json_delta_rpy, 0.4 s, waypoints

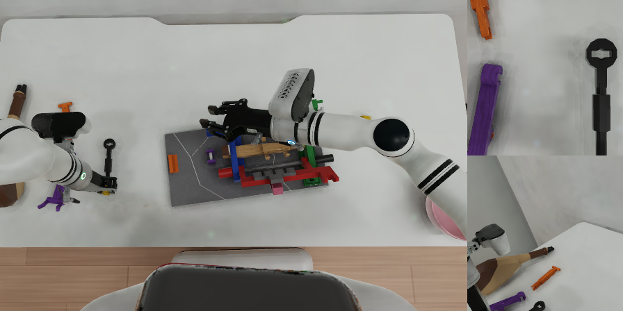R 369 53 199, 26 86 -43, 85 -42 -32, 30. L 253 307 51, -6 -2 -100, 1 -100 2, 20. Camera 145 3 861, 22 1 -98, -2 -100 -2

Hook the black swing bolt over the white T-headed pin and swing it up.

{"right": {"rotation": {"roll": 0.0, "pitch": 0.0, "yaw": -0.1}}, "left": {"position": {"x": -10.6, "y": -44.1, "z": 104.1}, "rotation": {"roll": -7.5, "pitch": 10.2, "yaw": 23.7}, "grip": 0.00}}
